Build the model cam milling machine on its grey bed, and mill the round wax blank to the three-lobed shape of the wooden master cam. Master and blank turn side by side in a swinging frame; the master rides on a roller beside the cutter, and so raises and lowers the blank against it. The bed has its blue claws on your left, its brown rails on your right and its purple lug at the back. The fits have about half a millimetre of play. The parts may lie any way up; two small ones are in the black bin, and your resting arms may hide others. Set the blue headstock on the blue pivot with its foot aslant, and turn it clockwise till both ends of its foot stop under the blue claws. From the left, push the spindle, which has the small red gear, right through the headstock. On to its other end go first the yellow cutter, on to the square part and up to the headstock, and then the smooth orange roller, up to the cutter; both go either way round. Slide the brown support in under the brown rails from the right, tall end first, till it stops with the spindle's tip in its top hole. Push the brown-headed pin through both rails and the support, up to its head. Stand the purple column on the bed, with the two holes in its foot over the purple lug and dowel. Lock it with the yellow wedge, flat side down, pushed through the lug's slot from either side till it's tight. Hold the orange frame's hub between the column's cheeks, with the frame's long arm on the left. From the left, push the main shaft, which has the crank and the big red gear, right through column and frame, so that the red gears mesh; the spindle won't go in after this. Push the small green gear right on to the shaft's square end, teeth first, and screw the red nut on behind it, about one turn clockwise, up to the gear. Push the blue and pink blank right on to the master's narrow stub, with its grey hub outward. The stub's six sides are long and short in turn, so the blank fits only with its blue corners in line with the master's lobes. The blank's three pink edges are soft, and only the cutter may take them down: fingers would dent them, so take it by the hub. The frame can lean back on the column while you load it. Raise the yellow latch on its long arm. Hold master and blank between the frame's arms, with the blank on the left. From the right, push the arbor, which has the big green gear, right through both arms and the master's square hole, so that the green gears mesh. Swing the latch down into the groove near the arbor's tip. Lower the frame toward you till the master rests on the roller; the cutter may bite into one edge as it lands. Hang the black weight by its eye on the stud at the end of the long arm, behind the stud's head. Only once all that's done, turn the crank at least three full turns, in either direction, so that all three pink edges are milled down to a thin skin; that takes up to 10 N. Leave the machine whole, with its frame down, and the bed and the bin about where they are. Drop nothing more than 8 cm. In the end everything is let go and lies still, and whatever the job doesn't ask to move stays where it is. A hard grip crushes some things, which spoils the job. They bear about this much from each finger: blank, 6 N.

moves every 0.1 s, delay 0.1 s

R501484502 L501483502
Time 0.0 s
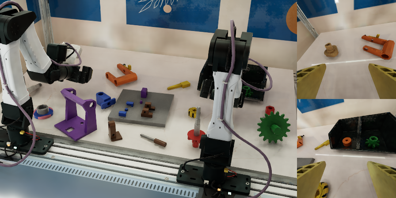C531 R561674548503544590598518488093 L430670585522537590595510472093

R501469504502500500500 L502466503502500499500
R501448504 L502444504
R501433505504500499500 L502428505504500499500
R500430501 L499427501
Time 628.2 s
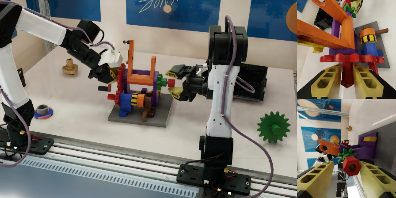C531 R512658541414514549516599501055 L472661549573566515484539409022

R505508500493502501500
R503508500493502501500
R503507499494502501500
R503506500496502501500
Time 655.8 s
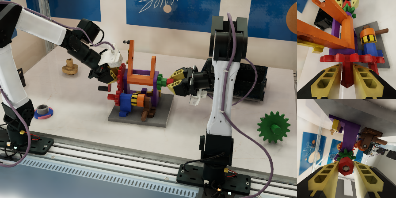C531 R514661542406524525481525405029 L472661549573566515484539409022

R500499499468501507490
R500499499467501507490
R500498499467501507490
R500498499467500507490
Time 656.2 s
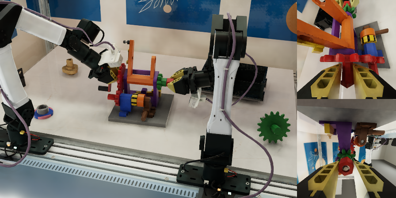C531 R513661542405524520480502402029 L472661549573566515484539409022

R500498499467500506490
R499498499468500507490
R499498499470500506490
R500498499470501506490
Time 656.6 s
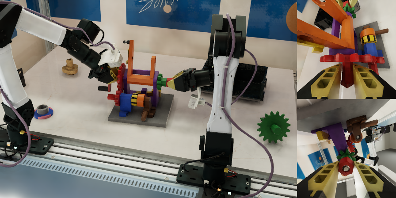C531 R513662542404524512481473405029 L472661549573566515484539409022

R500498499469501506490
R500498500469501507490
R499498500467500507490
R499498500467500507490
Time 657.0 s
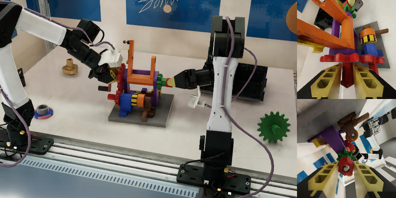C531 R513662542402521506484447417029 L472661549573566515484539409022

R500498500476501506490
R500498500484501504490
R500498500490501503490
R500498500490501503490
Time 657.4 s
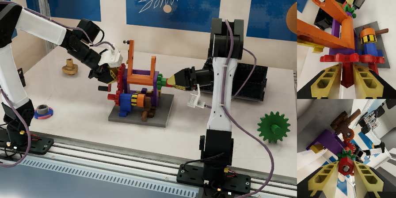C531 R513662541402520503485437424029 L472661549573566515484539409022

R500498500490501502490
R500498500490501502490
R500498500492501502490
R500498500493501502490
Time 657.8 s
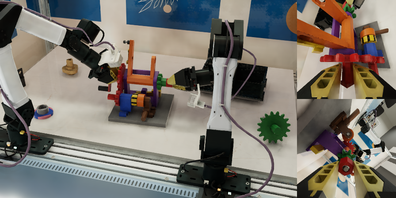C531 R513662541402519502486434426029 L472661549573566515484539409022

R500498500495501502490
R500498500496501501490
hold
hold
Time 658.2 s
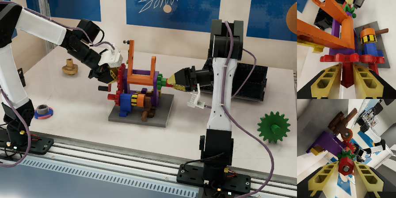C531 R513662541402518501486431429029 L472661549573566515484539409022

hold
hold
hold
hold
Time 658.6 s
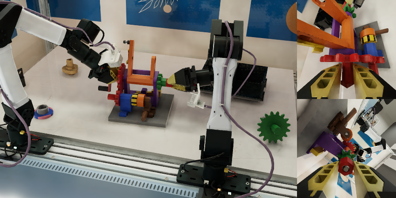C531 R513662541402518501486430430029 L472661549573566515484539409022

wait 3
R500499500501501500540
R500499500501501500540
R500499500501500500534
R500501497
R500501496
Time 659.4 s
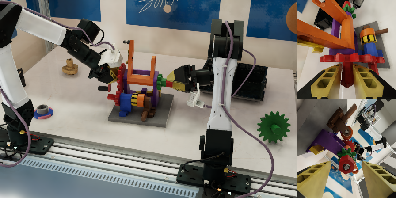C531 R513661542401516503486429431069 L472661549573566515483539410022

R500501497
R500501496
R500501496
R500501497
R500501497
R500501497
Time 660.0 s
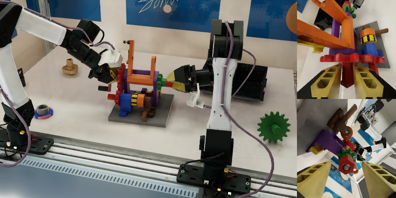C531 R513661542401516503486430430069 L472661549573566515483539410022

R500501498
R500500498
hold
hold
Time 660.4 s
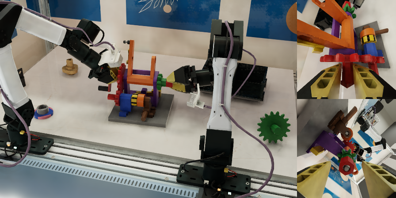C531 R513662542402517502486430430069 L472661549573566515483539410022

hold
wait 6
R502498498508499498500
R504498496516498495500
R505499497522499494500
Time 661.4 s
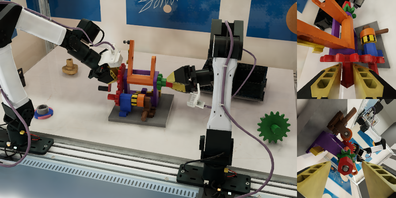C531 R513661541402518501486431429069 L472661549573566515483539410022

R506502501526500493500
R506505505528500493500
R506507507530500493500
R506507509531500493500
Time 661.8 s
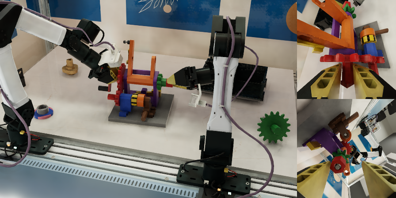C531 R513659538403523505484450415069 L472661549573566515483539410022

R507507509531500493500
R507506511531501493500
R507505512531501493500
R506504513531501493500
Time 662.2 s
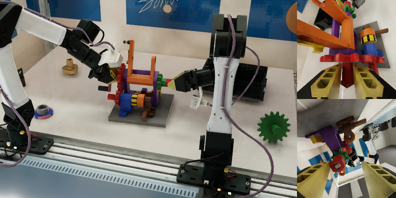C531 R514660537404526510482469407069 L472661549573566515483539410022

R506503514531501493500
R506503515532501494500
R507503515532501494500
R506502516532501494500
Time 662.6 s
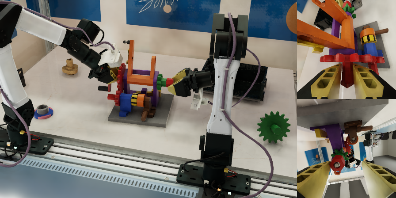C531 R514661537405528516481491402069 L472661549573566515483539410022

R506500516532501493500
R505498516533501493500
R505497517532501494500
R504497517532501494500
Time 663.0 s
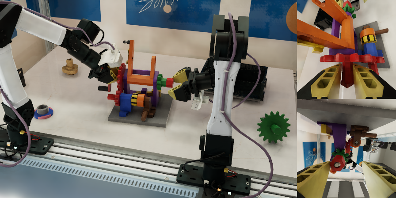C531 R515662537407528524481517403069 L472661549573566515483539410022

R503496517531501494500
R502494516532500494500
R501493516532500494500
R500492515533500494500
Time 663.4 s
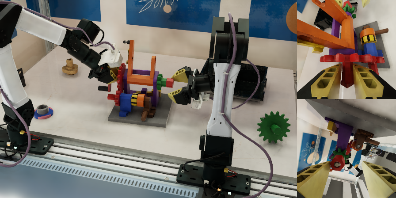C531 R515662537408527529481535408069 L472661549573566515483539410022

R498491515534499494500
R498490515534499494500
R497488515535499494500
R496490514533499494500
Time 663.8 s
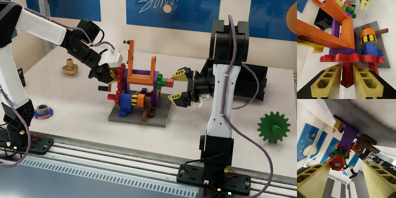C531 R515663538409523536483557420069 L472661549573566515483539410022

R496492514530499495500
R497493514527499495500
R498493515528499495500
R499495514529500495500
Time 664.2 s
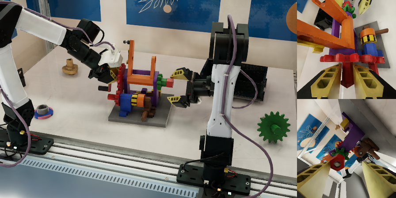C531 R514663538410520539486570431069 L472661549573566515483539410022

R499495514531499495500
R500493515533499494500
R500490515528499495500
R500490512522499496500
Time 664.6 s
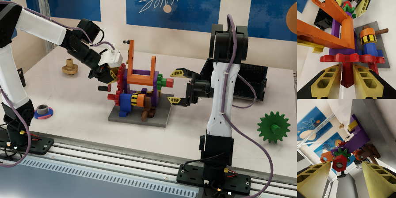C531 R514662540411514543488584447069 L472661549573566515483539410022

R499493508516499497500
R499497506512499498500
R498498506511499498500
R498499505510499498500
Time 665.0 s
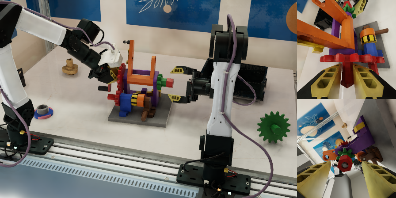C531 R515661541411513543489587453069 L472661549573566515483539410022

R498498505509499498500
R499495504509499498500
R499493504509499498500
R500493503508499499500
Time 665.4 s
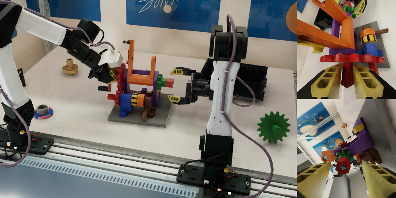C531 R514662542411512543490589455069 L472661549573566515483539410022

R500495503506500499500
R500496502503500500500
R500497501
hold
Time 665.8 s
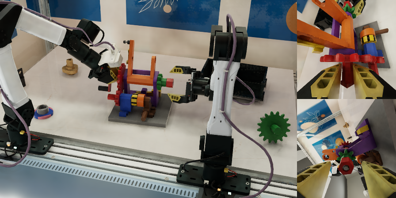C531 R514660543411510544491592461069 L472661549573566515483539410022

hold
hold
hold
R499500499499499501460
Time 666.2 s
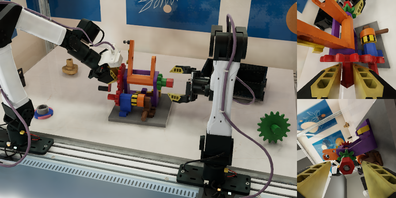C531 R514660543411510544491591461069 L472661549573566515483539410022

R498500499499499501460
R498500499500499501460
R498499499501499501469
R498499499501499500470
